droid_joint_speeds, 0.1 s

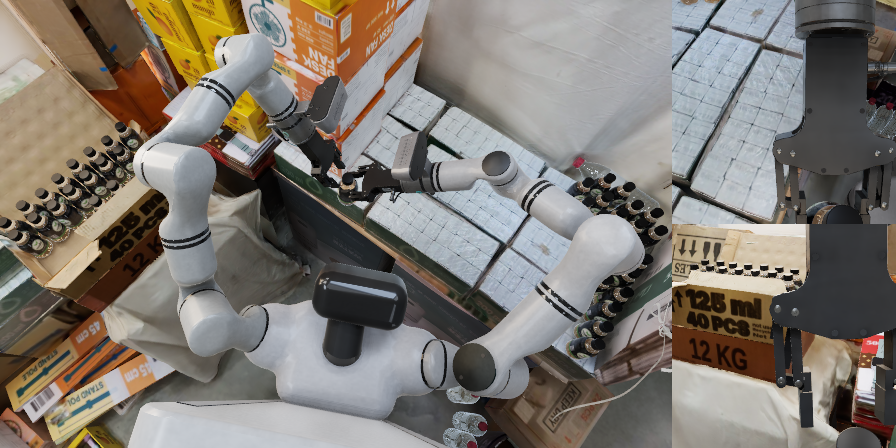R joints 95 45 -173 -91 -173 39 278, 351 43 264, 9 82 -57, 99 -11 0, 41. L joints 57 48 26 52 -3 90 -99, 348 80 306, -5 -47 -88, -99 10 0, 44. Camera -85 -4 1073, 38 7 -92, 19 -98 0

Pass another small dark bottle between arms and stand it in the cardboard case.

[0.07, 0.04, -0.01, -0.01, 0.00, -0.07, 0.06, 1.00, -0.01, 0.03, -0.01, 0.05, 0.00, -0.07, -0.03, 0.30]
